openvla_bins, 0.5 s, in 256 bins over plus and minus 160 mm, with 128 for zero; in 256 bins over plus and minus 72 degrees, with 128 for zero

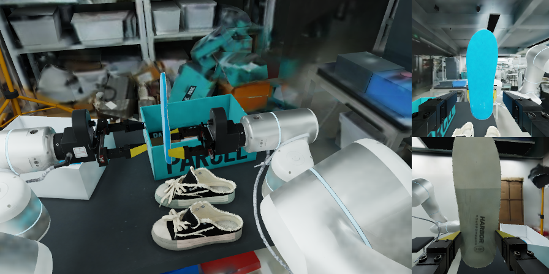R -88 21 730, -97 13 -19, -23 -57 79, 56. L -154 0 700, 97 -13 19, 23 57 -79, 83. Camera 761, 0 -81 -59

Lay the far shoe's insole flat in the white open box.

128 128 128 128 128 128 47 147 127 131 128 128 128 255
